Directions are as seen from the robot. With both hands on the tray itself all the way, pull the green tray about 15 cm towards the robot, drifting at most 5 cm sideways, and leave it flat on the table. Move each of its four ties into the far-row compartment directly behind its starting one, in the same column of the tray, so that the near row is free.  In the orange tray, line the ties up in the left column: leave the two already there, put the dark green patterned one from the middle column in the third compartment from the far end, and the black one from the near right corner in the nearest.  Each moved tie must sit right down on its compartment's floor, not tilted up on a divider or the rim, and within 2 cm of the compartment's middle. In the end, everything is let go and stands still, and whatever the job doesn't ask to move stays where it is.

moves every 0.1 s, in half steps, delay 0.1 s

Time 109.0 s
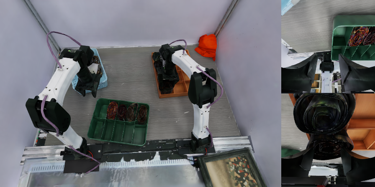C563 R540703371499600498600501509067 L433676340500600499599500489052

R503518496
R502514495500498500522
R502512495500498500522
R502512495499498498518
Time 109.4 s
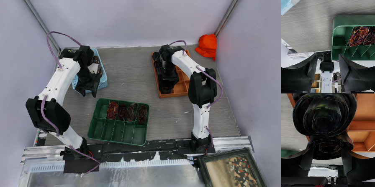C563 R540704372499600498600501509086 L433676340500600499599500489052

R502510495
R502508495
R503506496
hold
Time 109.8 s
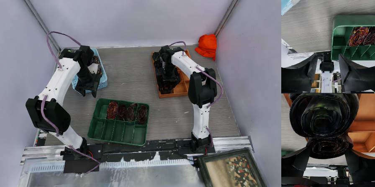C563 R540705371499600497600501509088 L433676340500600499599500489052

hold
R502496504
R503496501
R503496501
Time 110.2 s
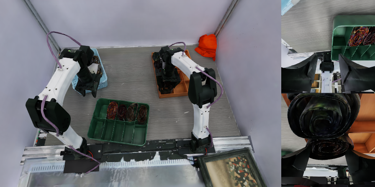C563 R540706371499600497600501509088 L433676340500600499599500489052

R503496501
R503496501
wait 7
R500478500
R500460500
R498422501
R499390503
R518382500
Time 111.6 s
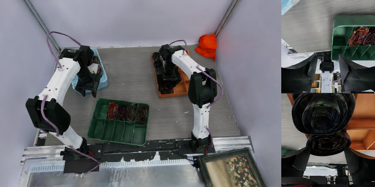C563 R540700372499600498600501510088 L433676340500600499599500489052

R538390492
R560422481492500497500
R570446483492500497500
R567464487493500499500
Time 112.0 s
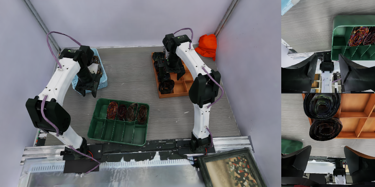C563 R545685373499600499600501510088 L433676340500600499599500489052

R555470493
R538472497
R529472499
R524474499
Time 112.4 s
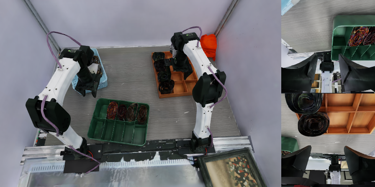C563 R552683372500600497600500510088 L433676340500600499599500489052

R521474503
R521476503
R521478503
R521480503
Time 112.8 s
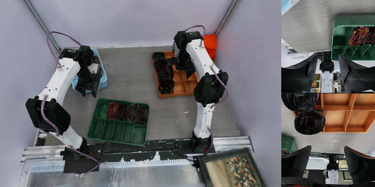C563 R555682372500600497599501511088 L433676340500600499599500489052

R514482502
R508482503
R504484503
R501484502
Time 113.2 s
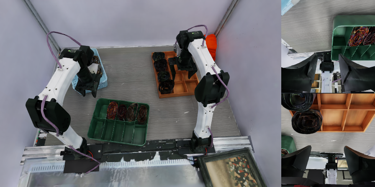C563 R557681372500600497599501511088 L433676340500600499599500489052

R501486502
R501486502
R501486502
R501490502
R500494500
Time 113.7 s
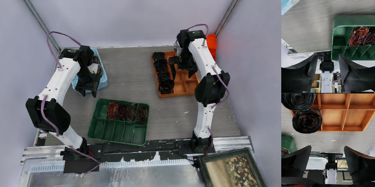C563 R557680373500600498599501511088 L433676340500600499599500489052

hold
hold
hold
hold
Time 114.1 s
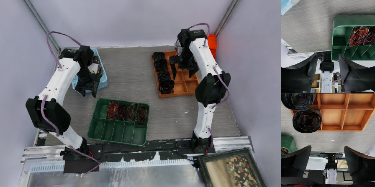C563 R557679373499600499599501510088 L433676340500600499599500489052

hold
hold
hold
hold
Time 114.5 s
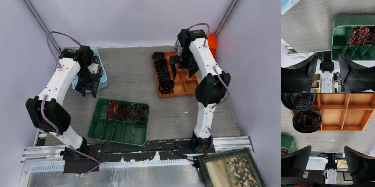C563 R557679373499600499599501510088 L433676340500600499599500489052

hold
hold
hold
hold
